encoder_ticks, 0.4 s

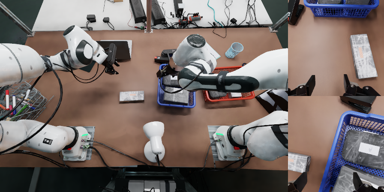R joints 41 0 8 -132 4 142 36, 360 -95 218, 9 17 -98, 18 -97 -15, 89. L joints -15 -4 -12 -139 -36 140 93, 432 230 204, -2 -41 -91, -100 6 -1, 58. Camera -11 34 933, 32 2 -95, 0 -100 -2
2513,2046,2141,549,2097,3667,2454,89,1879,2004,1911,471,1637,3637,3104,58

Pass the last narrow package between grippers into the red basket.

2536,1977,2095,436,2528,3851,1965,89,1834,1947,1821,425,1757,3663,2863,89
